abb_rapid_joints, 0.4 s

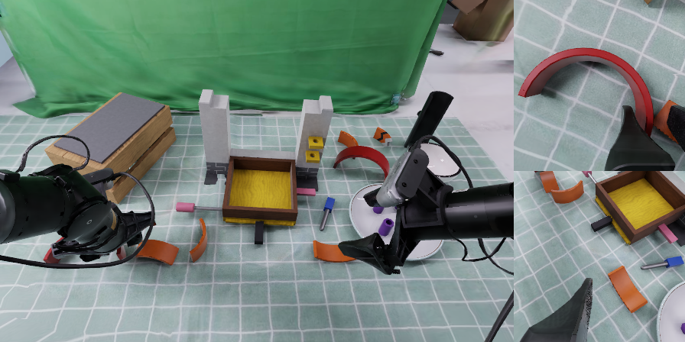R joints 7 78 -37 54 32 -91, 275 -139 130, 38 58 -72, 84 -54 1, 99. L joints -20 88 -38 26 32 -64, 283 256 40, 30 14 -94, 43 -90 1, 37. Camera 12 29 517, 69 -2 -73, 1 -100 3
T_ROB_R: MoveAbsJ [6.6,77.9,-36.8,53.9,32.2,-91.0], vmax, fine, tool0;
T_ROB_R: g_MoveTo 98.6;
T_ROB_L: MoveAbsJ [-19.6,87.6,-37.9,26.4,31.8,-63.7], vmax, fine, tool0;
T_ROB_L: g_MoveTo 36.9;

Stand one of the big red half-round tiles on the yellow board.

T_ROB_L: MoveAbsJ [-19.3,88.3,-38.1,26.4,31.6,-63.3], vmax, fine, tool0;
T_ROB_L: g_MoveTo 0.0;
